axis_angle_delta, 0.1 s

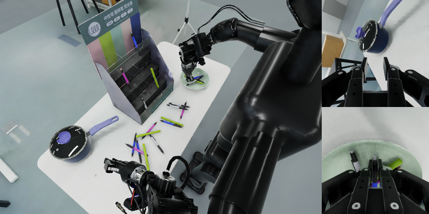R 399 -287 23, -6 -20 -98, 80 -59 7, 12. L 365 414 204, 87 8 -49, -39 -50 -77, 31. Camera 103 451 860, 32 -45 -84, -82 -58 0

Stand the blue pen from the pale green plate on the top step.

right position: 0.0 0.0 0.0; gripper: 0.0
left position: 0.0 0.0 0.0; rotation: -0.49 -0.34 -0.80 0.1; gripper: 3.0
